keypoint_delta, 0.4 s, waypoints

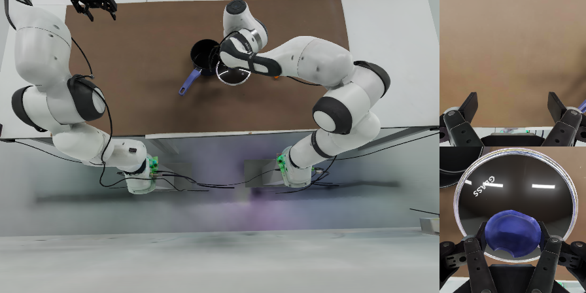R 69 986 602, 3 100 -2, 99 -3 11, 63. L -466 808 700, 2 100 -7, 100 -2 5, 87. Camera 1137, 0 98 21, 100 0 0

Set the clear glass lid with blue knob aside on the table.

R591552424533499512454503497
